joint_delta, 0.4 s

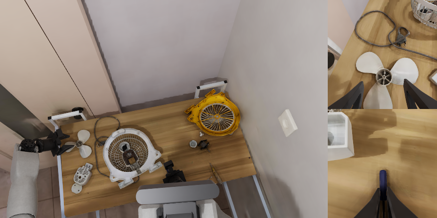R joints 15 -23 40 113 -33 -41 -33, 355 -5 18, 58 24 -78, 35 -94 -2, 10. L joints 3 52 -8 -71 13 -2 70, 536 478 97, 30 -68 -67, -92 -40 -1, 56. Camera 60 27 1429, 42 -2 -91, -8 -100 -1

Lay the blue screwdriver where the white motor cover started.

R497497500498500504495490 L500500500500500500500499
